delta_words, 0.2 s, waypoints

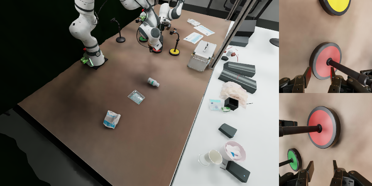R 122 699 1054, 0 78 63, -3 63 -78, 42. L 213 700 1169, -13 76 -63, -6 -64 -76, 43. Camera 765, 1 82 57, 100 -1 0

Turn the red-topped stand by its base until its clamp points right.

R right 14 down 16 away 12 tipaway 0 close 1 L right 33 down 10 near 13 tipaway 0 close 1
